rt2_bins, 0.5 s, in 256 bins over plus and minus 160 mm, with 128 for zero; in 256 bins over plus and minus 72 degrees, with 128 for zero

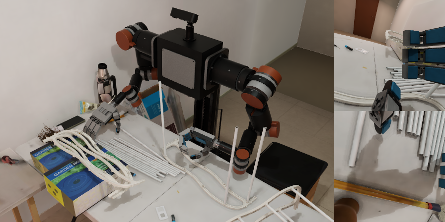R 357 -319 32, -23 -12 -97, -86 50 14, 142, tips -102 -34 149, -166 -203 125, -135 -219 125, -105 -236 124. L 283 236 124, 83 -1 -55, 35 -76 54, 14, tips -99 71 132, -86 95 121, -61 110 119, -33 122 111. Camera 1417 1106 1380, -62 -55 -56, -67 75 0

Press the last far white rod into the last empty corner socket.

0 125 166 129 133 128 132 0 128 128 128 128 128 128 128 128 128 128 128 128 179 127 115 117 170 165 229 128 128 128 128 128 128 128 128 128 128 128 128
